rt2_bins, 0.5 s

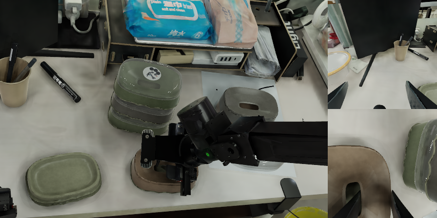R 341 -57 27, 43 25 -87, 90 -11 42, 41. L 244 328 142, 98 12 -13, 12 -99 -4, 88. Camera -105 192 772, 59 -27 -76, -17 -96 21

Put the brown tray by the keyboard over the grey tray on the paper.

0 131 114 153 128 128 129 178 128 128 128 128 128 128 0
